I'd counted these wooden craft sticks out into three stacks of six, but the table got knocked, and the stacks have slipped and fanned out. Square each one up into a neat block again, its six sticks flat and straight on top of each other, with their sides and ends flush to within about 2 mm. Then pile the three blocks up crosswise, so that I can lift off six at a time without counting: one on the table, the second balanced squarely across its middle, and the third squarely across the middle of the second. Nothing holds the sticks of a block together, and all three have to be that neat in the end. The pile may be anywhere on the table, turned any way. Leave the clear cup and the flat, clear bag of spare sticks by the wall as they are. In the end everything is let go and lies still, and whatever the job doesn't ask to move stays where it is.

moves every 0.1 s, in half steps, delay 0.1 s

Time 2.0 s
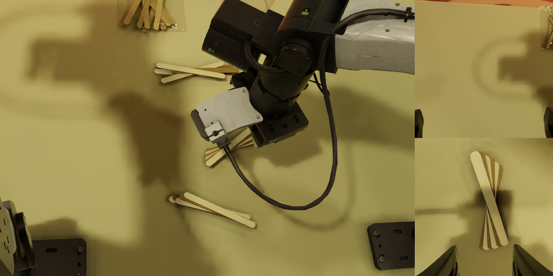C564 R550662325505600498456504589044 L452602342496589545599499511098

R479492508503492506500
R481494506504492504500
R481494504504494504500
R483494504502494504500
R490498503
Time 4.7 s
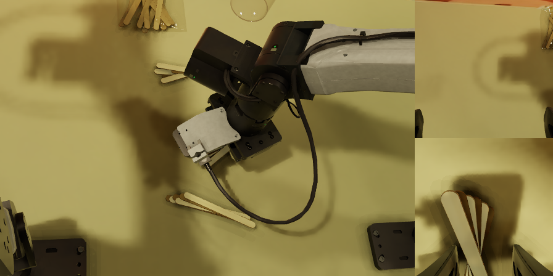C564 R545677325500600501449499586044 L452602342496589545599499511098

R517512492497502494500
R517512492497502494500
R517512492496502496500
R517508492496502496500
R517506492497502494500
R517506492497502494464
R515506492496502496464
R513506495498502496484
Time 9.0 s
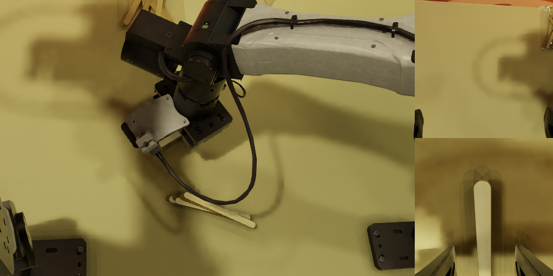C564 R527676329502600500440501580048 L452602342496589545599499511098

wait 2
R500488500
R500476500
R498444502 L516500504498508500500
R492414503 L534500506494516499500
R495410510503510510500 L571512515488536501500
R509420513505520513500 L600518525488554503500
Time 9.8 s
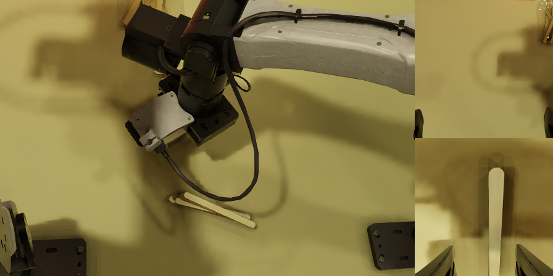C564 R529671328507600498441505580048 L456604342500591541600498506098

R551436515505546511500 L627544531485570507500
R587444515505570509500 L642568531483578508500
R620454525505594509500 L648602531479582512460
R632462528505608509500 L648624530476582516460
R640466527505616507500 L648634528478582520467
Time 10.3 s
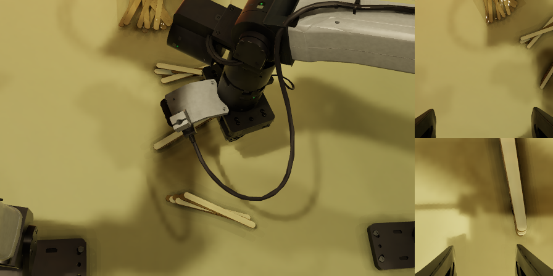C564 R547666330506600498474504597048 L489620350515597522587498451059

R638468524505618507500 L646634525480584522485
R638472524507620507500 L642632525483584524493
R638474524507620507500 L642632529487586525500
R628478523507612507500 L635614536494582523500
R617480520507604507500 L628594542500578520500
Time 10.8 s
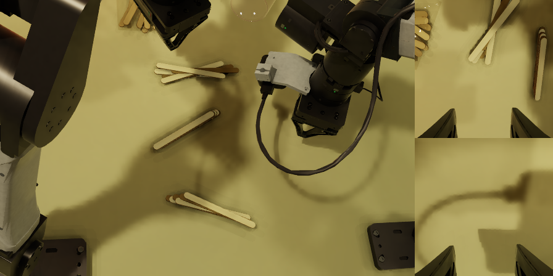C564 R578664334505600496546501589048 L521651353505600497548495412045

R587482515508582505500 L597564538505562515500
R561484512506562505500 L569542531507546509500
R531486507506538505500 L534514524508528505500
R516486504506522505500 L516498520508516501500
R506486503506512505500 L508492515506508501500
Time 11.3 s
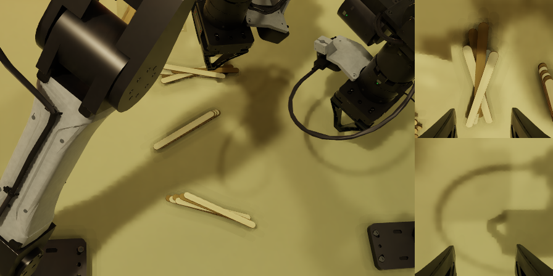C564 R589664336504600496573500568048 L534662357498600496522496403045

R506484505506510505500 L509492513506506499500
R504486504506510505500 L509494513506504499500
R504486504506510505500 L507496509
R504488502504506502500 L507496509
R502494500 L507496507
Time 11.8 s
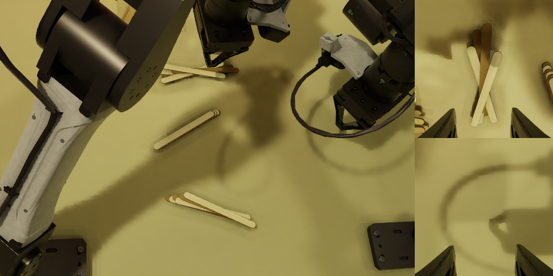C564 R590662336502600498576499565048 L534661358497600498520498402045

L506498505
hold
hold
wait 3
L490512495
L481524490
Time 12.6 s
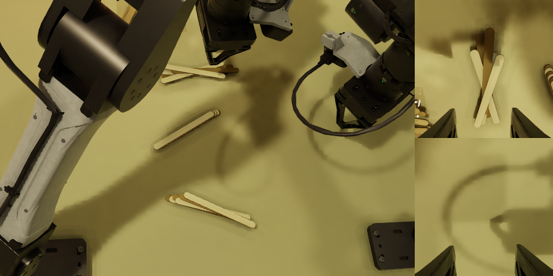C564 R590662336502600499577499564048 L535661359498600500519500402045

L464542476
L453546469494502503500
L459538474
L464528482
L471520489
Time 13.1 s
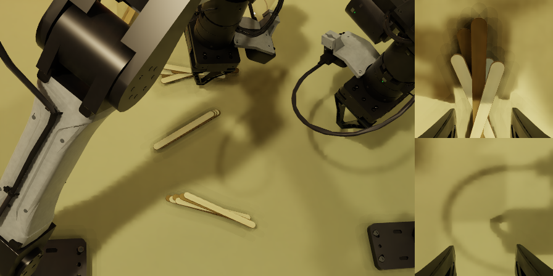C564 R590662336502600499577499564048 L532674356497600497517498401045

L477516490
L483506492
L481512490
L479514490
L479516488
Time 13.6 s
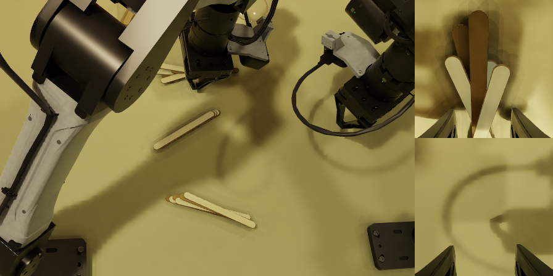C564 R590662336502600499577499564048 L531677356498600500517500401045

L479516488
L479516488
L479516488
L479516488
L479516488
L479516488
L479516488
L479516488
L479512488
L479508488496496502500
L479508488496496502464
L479508488496496502464
L477508488496496504484
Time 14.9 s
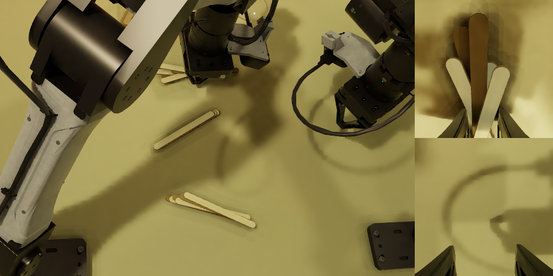C564 R590662336502600499577499564048 L531677356499600500516501401018

L475508487496496504500
L477508488496496504500
L477508488496496504500
L477498488495496506500
L477490488493496505500
L477464490496496504500
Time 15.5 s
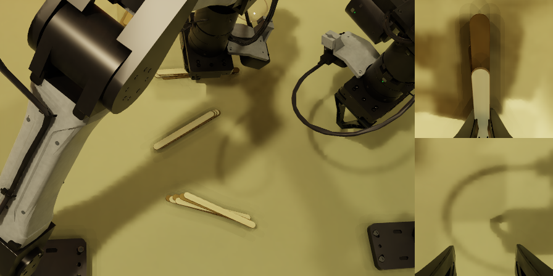C564 R590662336502600499577499564048 L531677356500600501516501401010

L483438494
L483430492502486498500
L485424492509474495500
L463436466511444493500
L437456433508418497500
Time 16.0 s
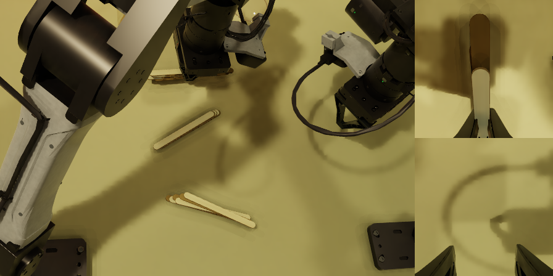C564 R590662336502600499577499564048 L527671352496600496522497402010

L437480431504420498500
L451492449502430498500
L472508475502452498500
L481520486502470498500
L488526495502482498500
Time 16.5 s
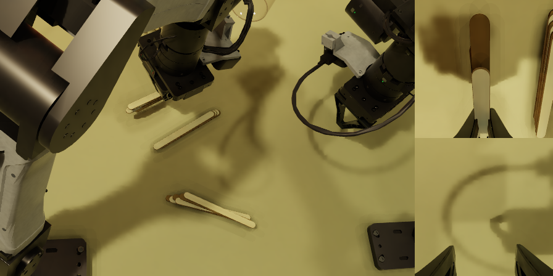C564 R590662336502600499577499564048 L519670342497600497555499417010

L489530493500488500500
L489524493500490500500
L487524491498492502500
L487518491496494504500
L489512493496494504500
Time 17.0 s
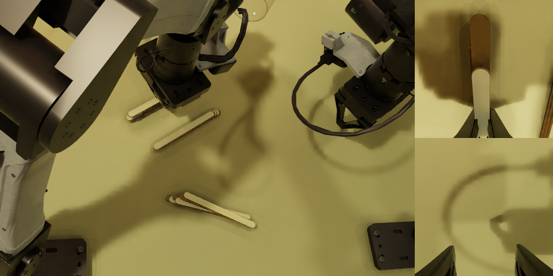C564 R590662336502600499577499564048 L519674342499600500559501419010

L489510493496494502500
L489506493498494502500
L489506493498494502500
L489506493496494502500
L492504495
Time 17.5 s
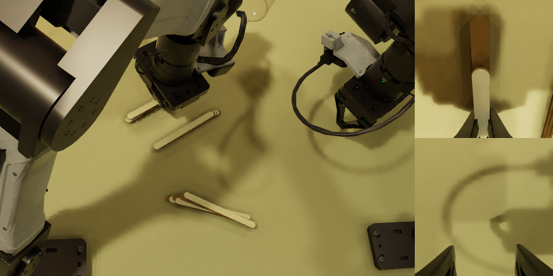C564 R590662336502600499577499564048 L518675341498600499559500419010

L494502497
L496502496
L498500496
hold
hold
L500500498500500500540
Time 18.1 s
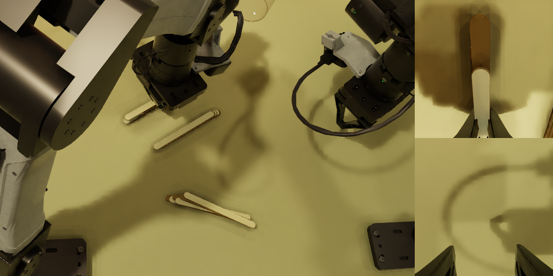C564 R590662336502600499577499564048 L517676341498600498561500421010

L500500498500500500540
L500500498500500500521
hold
hold
hold
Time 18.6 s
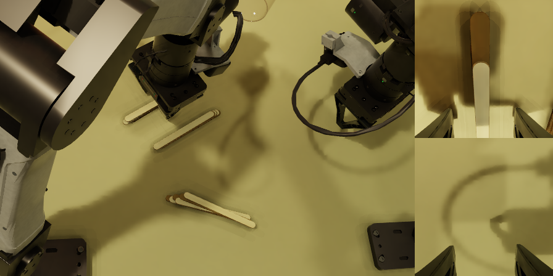C564 R590662336502600499577499564048 L517676341498600498561500421050

hold
R489490493500496500500 L500486500
R476480483500492500500 L500474500
R445482468502484502500 L504444504
R418488455502478502500 L511414513506500497500
R400496437500474502495 L506406523513490491500
R391502428500474500495 L496414524517480488500
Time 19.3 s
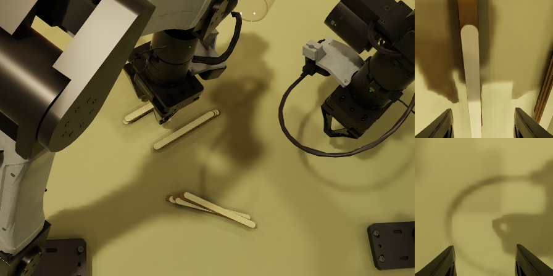C564 R580659330501600500567499574047 L514671338493599492561498421050

R388510422496472496500 L453442505515456492500
R386512422496472496500 L420462492513436495500
R383512425498472496500 L385480470508414497500
R385512424498472496500 L369486462506402499500
R393512428498474496500 L365488462506396499500
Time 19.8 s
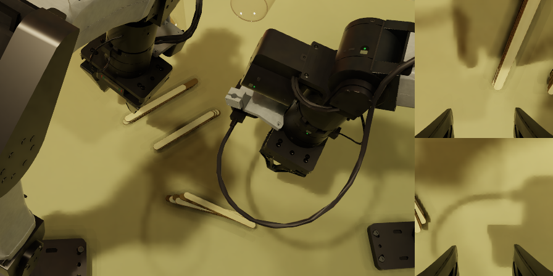C564 R555658314500600501544499590044 L499663334497600495585500448050

R402514434499476494500 L365488464508394499500
R429514450499482494500 L373492463506402499500
R447516464498488496500 L383492464504410500500
R476516481499496494500 L416494473504432500500
R489518491 L442494482504452500500
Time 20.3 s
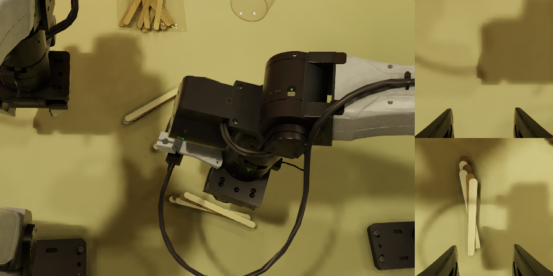C564 R538657303500600501529499596044 L471662326500600496599501514050

R498520496499500494500 L471494491504474500500
R500520498 L486494499504488500500
R500520496499500494500 L496494500
R502520496499502494500 L498494502
R502516498 L498494502
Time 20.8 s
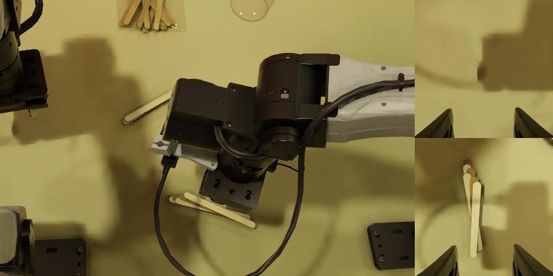C564 R537658302501600501528499596044 L465662324500600496596501529050

R500510498 L498494502
R500504498 L498496502
hold
hold
hold
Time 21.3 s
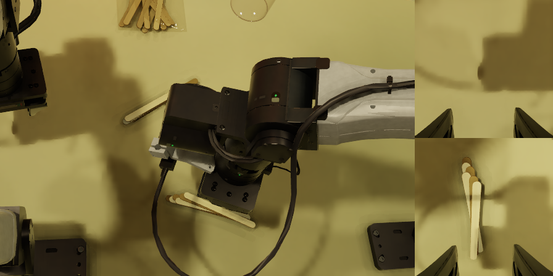C564 R537660302502600500529499596044 L465662324500600498595501530050

hold
R507512493
R513524487
R524544482
R536554480500498496500
R534554483
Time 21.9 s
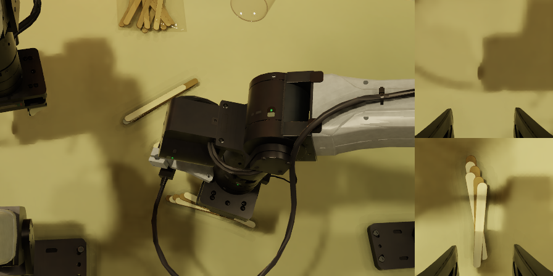C564 R538665300502600500528499596044 L465662324500600498595501530050

R528550487
R519542494
R516538498
R512530501
R514528501
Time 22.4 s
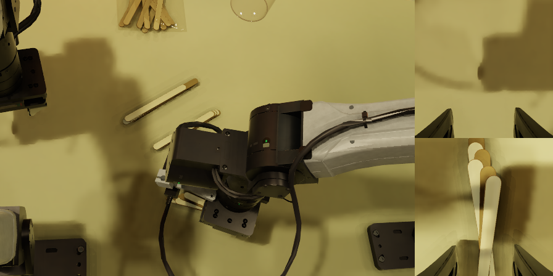C564 R540674298501600501528499596044 L465662324500600498595501530050

R516526500
R516524500
R514518501
R514514501
R514512501
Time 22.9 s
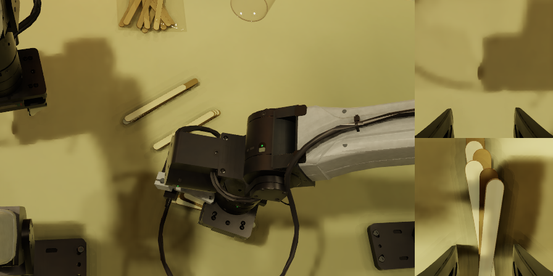C564 R540676298501600501528499596044 L465662324500600498595501530050

R514512501
R514512501
R510508501
R510506501
R508506501
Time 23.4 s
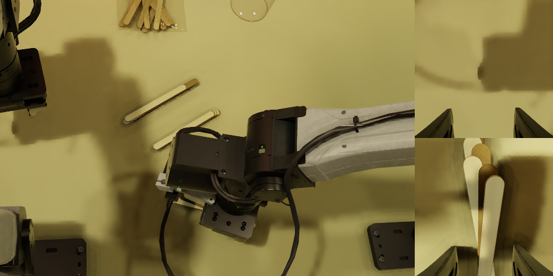C564 R541677298502600500528499596044 L465662324500600498595501530050

R510506501500500498464
R508506501500500498464
R510506503500500498484
R510506503
R510506503
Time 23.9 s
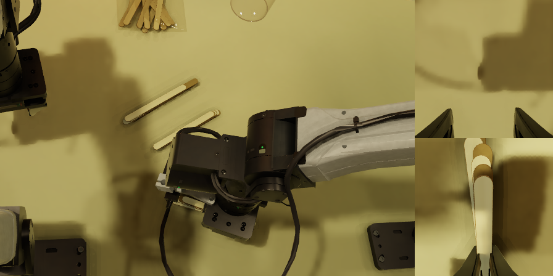C564 R541677298501600500528500596009 L465662324500600498595501530050

R510506501
R510496501
R510486501
R510460501
R506434503
R490426517501486506500
R467422531502472516500
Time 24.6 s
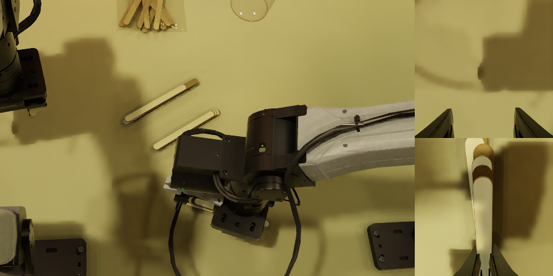C564 R546675297510600499527498596009 L465662324500600498595501530050

R464436561500434518500
R469452587498402516500
R473462604499378514500
R475470604499364510500
R479486582501380506500
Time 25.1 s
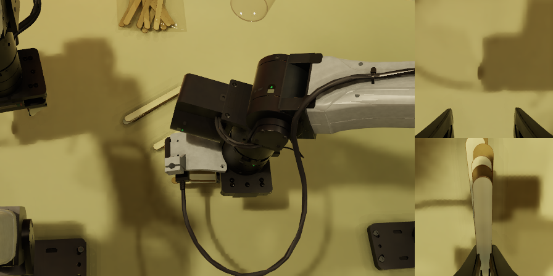C564 R542668310504600499486501599009 L465662324500600498595501530050

R483500563502400504500
R488512535502434502500
R488518523502460504500
R486524517503478506500
R495532512502488502500
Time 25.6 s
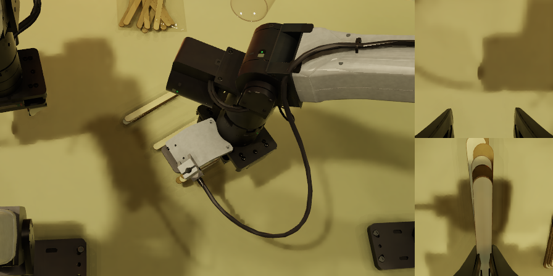C564 R540671318502600500443502582009 L465662324500600498595501530050

R507532509500492498500
R509528507500496496500
R507514509
R503506508
R503502508
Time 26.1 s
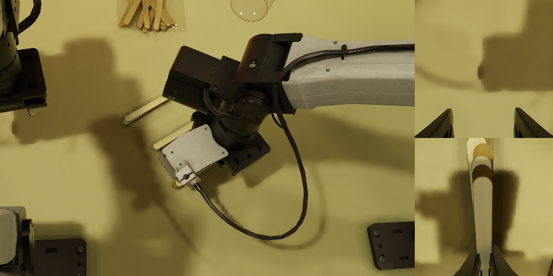C564 R540676318502600500441501581009 L465662324500600498595501530050

R503502508
R503502508
R503502508
R503502508
R503502506
R502500504
hold
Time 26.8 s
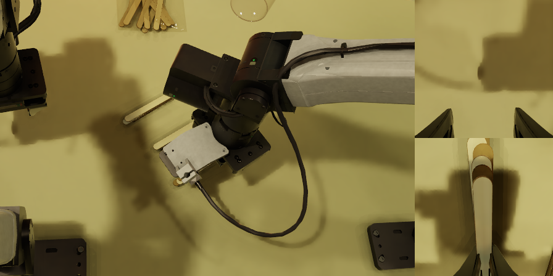C564 R540676320502600500440501580009 L465662324500600498595501530050

hold
hold
R500500500500500500540
R500500500500500500540
R500500498500500500520
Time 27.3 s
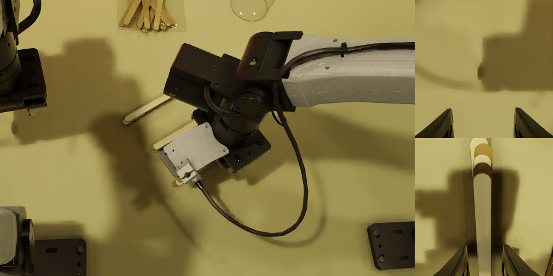C564 R540676320502600501440501580048 L465662324500600498595501530050

hold
hold
hold
R500494500 L515500493500496498460
R500486500 L530500487500494496460
R500468500 L567498475503486492471
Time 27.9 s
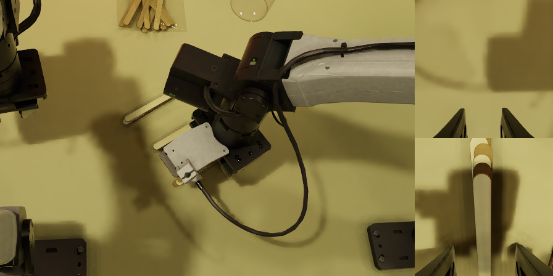C564 R540676320502600500440501580048 L466662323500600498595501531020

R496450500 L600498466503480488489
R491444509501512506500 L627498455506470485500
R486442517501526510500 L644500449506460481500
R499448526499558510500 L651500443504452478500
R509454531497588510500 L650500445504446478500
